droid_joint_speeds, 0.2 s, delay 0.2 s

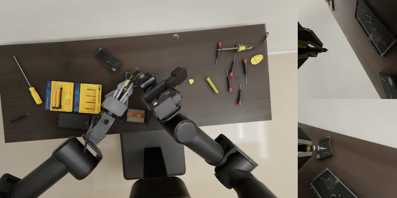R joints -2 -13 43 -120 -101 -17 -62, 390 43 155, 57 45 -69, -64 -28 -71, 13. L joints 10 55 -38 -135 -163 -18 -18, 351 78 175, 78 -55 -29, 62 73 29, 16. Camera 297 4 714, -1 -1 -100, -9 -100 1

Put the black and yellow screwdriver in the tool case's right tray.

[-0.05, -0.08, 0.05, -0.08, -0.04, -0.06, -0.06, 0.67, -0.11, 0.07, -0.12, 0.01, 0.08, 0.04, -0.10, 1.00]
